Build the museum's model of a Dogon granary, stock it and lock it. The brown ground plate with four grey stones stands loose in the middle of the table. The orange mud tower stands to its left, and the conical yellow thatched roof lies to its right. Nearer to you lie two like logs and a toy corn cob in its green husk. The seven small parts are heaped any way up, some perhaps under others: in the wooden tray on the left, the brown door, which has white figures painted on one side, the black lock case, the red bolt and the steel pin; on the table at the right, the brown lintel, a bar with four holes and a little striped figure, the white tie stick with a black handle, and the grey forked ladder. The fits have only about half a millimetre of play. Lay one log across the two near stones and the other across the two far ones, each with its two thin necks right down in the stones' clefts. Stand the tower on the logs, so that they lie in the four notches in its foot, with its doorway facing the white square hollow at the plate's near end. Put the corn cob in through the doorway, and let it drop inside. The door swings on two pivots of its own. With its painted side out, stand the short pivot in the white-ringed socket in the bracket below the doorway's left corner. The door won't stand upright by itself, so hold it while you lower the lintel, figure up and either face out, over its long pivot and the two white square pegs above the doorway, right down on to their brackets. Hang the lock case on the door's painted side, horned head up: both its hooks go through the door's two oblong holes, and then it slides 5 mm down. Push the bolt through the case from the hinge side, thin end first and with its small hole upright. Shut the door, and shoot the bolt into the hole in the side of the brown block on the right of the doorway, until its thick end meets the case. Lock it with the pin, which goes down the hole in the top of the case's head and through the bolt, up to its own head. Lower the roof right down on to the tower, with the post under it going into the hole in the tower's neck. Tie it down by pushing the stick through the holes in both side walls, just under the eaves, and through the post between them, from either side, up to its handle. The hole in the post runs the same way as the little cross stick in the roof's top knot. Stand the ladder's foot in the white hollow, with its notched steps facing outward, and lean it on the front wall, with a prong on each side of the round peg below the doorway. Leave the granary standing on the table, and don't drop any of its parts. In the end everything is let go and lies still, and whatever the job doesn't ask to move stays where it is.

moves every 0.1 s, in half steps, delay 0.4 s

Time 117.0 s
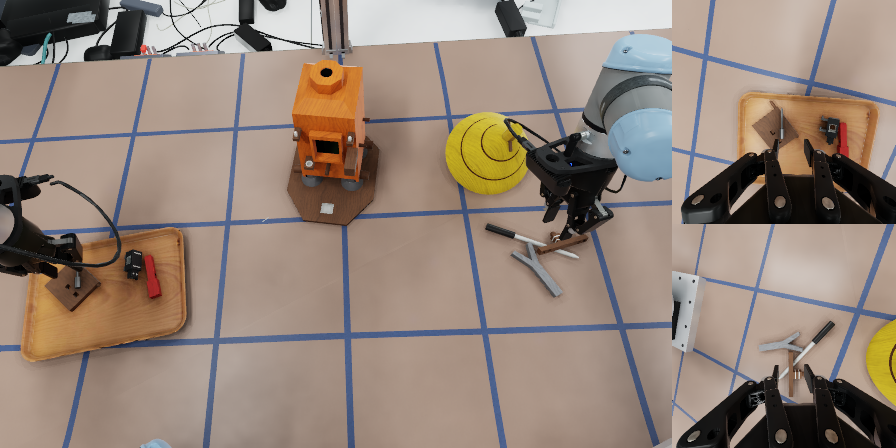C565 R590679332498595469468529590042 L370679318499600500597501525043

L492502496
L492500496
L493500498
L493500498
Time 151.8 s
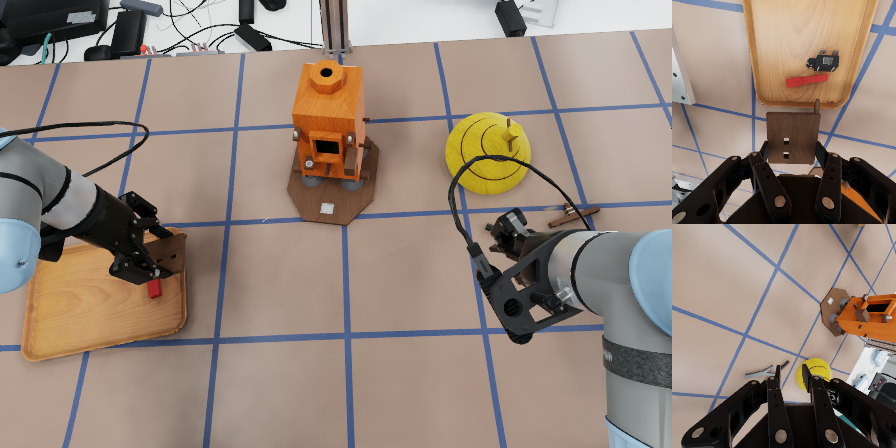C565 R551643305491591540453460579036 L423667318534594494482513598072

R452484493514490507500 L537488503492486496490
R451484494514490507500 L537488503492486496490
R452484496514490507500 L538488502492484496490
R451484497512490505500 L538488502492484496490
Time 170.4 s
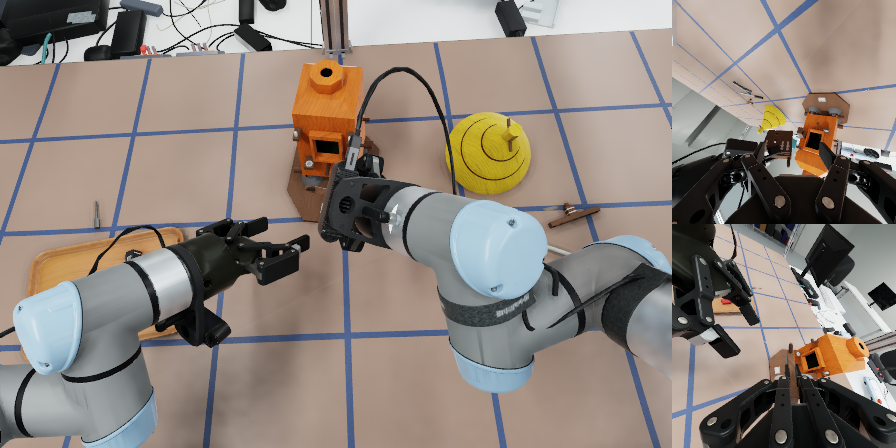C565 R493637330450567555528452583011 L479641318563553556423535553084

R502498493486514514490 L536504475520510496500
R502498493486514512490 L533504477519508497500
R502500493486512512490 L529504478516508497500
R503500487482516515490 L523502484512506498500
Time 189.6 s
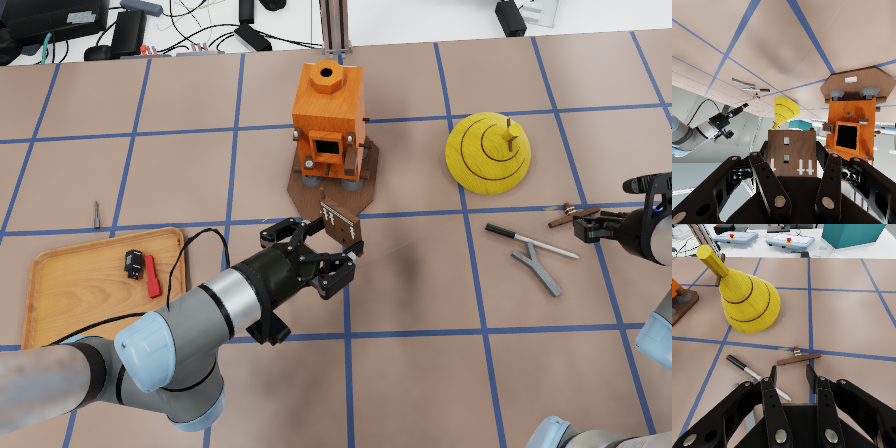C565 R606678337489581557599503515049 L498647320570537561429522567072

R514512501500502500500
R513510503
R511508501
R510508502
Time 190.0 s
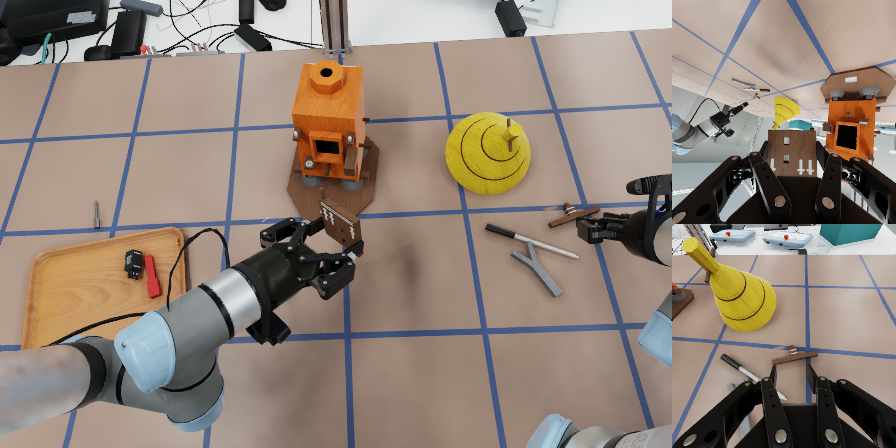C565 R608680337489582557599504514049 L498647320570537561429522567072

R508508501
R508506501
R508506501
R507504502
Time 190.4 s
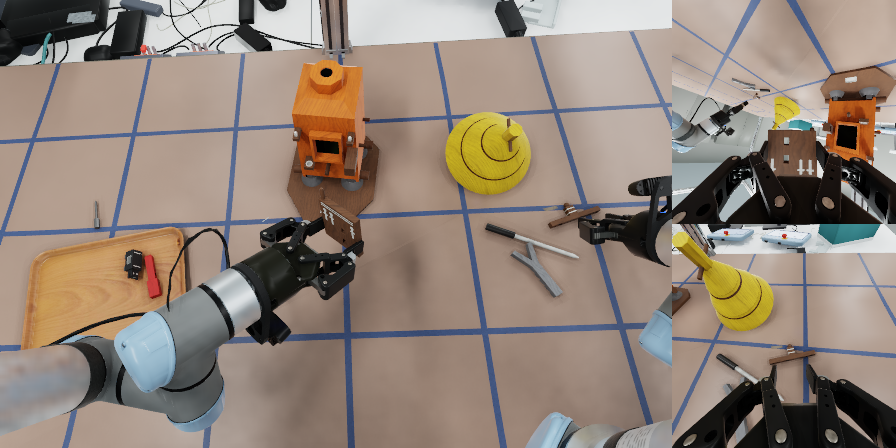C565 R609682337490582557599504513049 L498647320570537561429522567072

R507504502
R507504502500502500500
R507506502
R507506502
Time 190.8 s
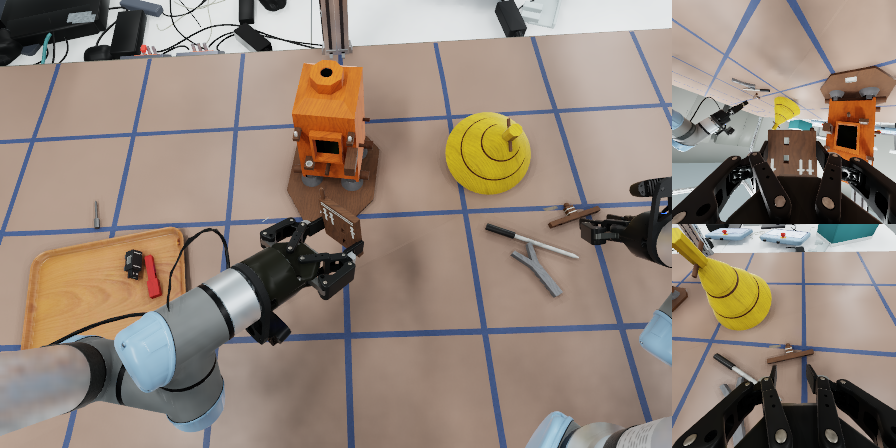C565 R610682337490582557599504513049 L498647320570537561429522567072

R508506501
R507506499
R507504499
R506504501
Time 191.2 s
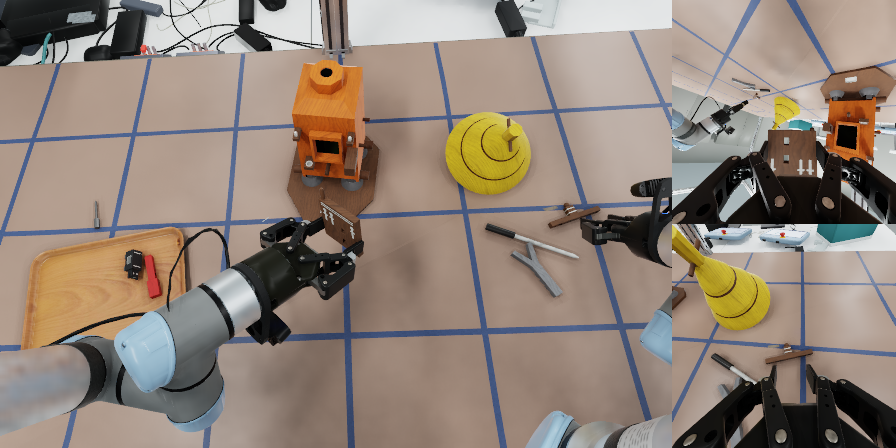C565 R611683337490582557599504512049 L498647320570537561429522567072

R503502500
hold
hold
hold
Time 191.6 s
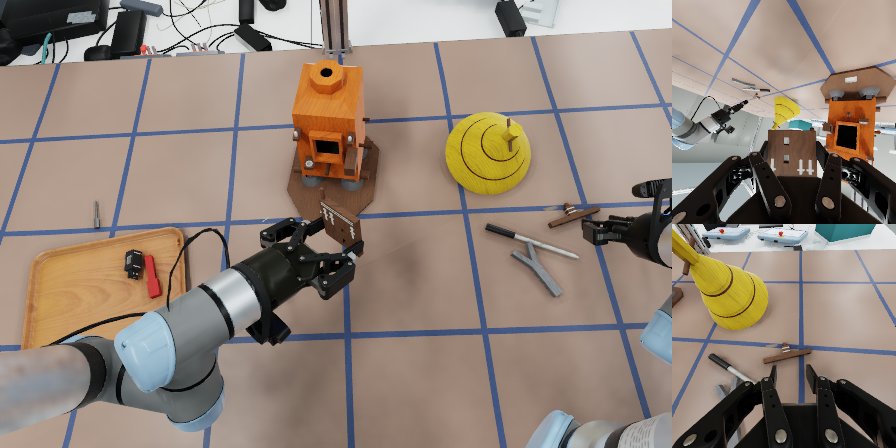C565 R612684337490582557599504512049 L498647320570537561429522567072

R502506509494486492492
R503510513488474486492
R503516519482460481492
R501518520479452478490
R500516521478446477500
R498514520476442478500
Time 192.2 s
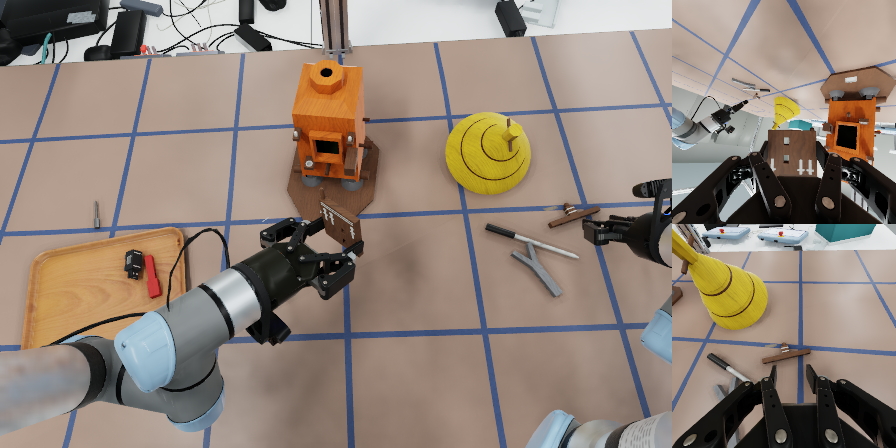C565 R612684338490582556599503513049 L498647320570537561429522567072

R497512518476440478500
R496510517476440478500
R494506515476440481500
R493504514477438482500
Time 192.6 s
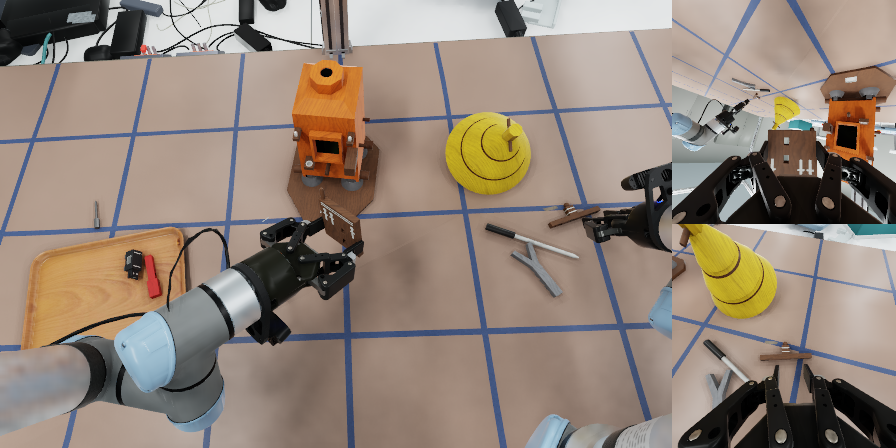C565 R613686340488587548595496531040 L498647320570537561429522567072

R493502511477438482500
R493500511477438485500
R492500509478438487500
R492498509478436487500
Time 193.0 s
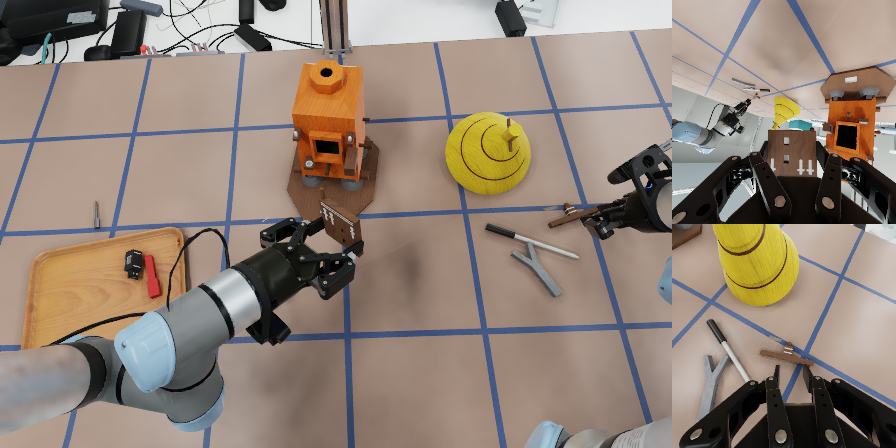C565 R613687342486592536584492554039 L498647320570537561429522567072

R491496508478436490500
R491494508478436490500
R490492506479436491500
R491492505479436494500
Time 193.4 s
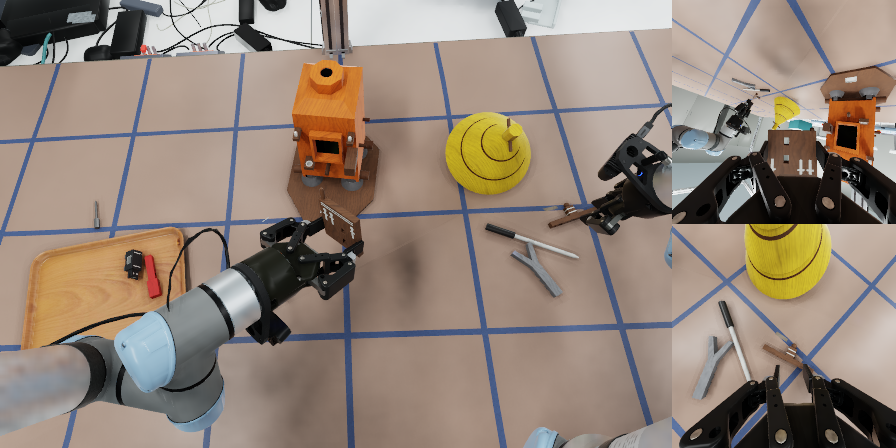C565 R612687344485596523567493574039 L498647320570537561429522567072

R490490503479436494500
R490490503479436497500
R490488503479436497500
R490488503479436500500
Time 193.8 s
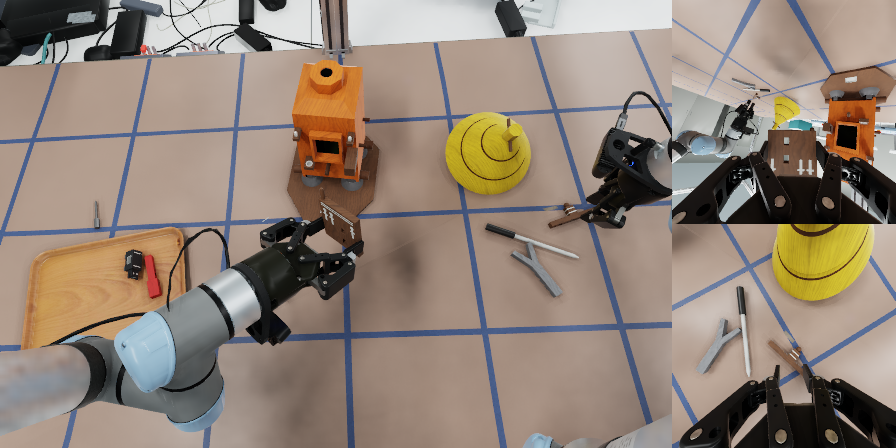C565 R611687345484598510544498590039 L498647320570537561429522567072

R490488503479436500500
R491488502477436501500
R493486504478436502500
R493486504477434504500
